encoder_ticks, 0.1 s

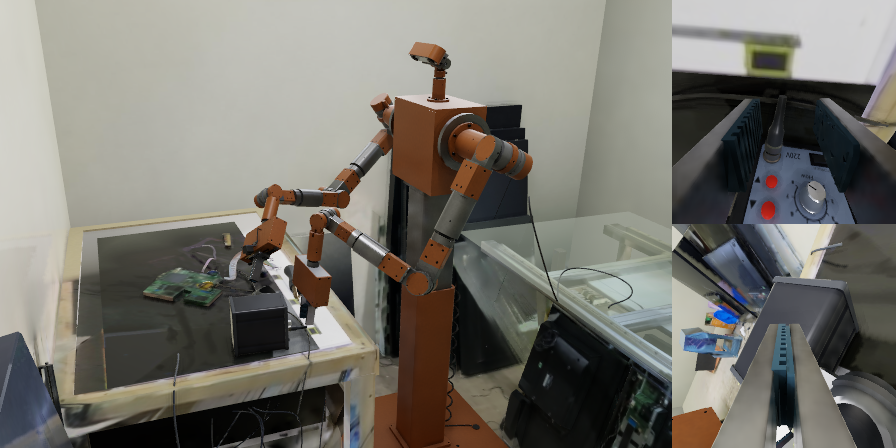R joints 146 -111 -98 -45 28 62 3, 627 149 177, 41 68 -61, 38 -73 -56, 0. L joints -117 -89 136 -97 -17 108 125, 493 197 52, 12 -2 -99, -8 100 -4, 34. Camera 945 1677 896, -32 -88 -34, -94 34 0
3706,782,929,1531,2371,2758,2078,0,716,1036,3595,947,1857,3282,3473,34

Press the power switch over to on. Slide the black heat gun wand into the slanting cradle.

3654,849,905,1378,2416,2888,1988,0,774,1019,3533,895,1930,3264,3309,28
